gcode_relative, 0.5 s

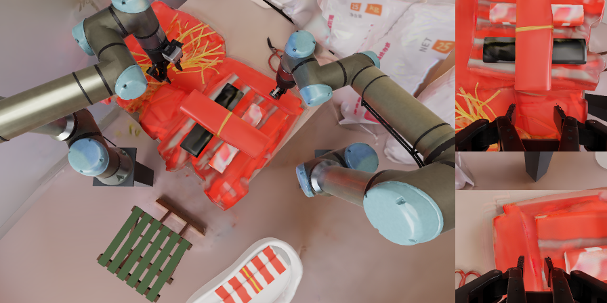R 267 -208 141, 0 -1 -100, -73 69 0, 30. L 279 175 260, -10 -15 -98, -83 56 0, 55. Camera -171 -15 1084, 22 0 -98, 1 -100 0

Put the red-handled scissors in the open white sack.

T1 G91 G1 X132.4 Y-23.3 Z-3.5 A-0.1 B0.2 C-5.6 S29.8
T2 G91 G1 X0.2 Y0.0 Z0.0
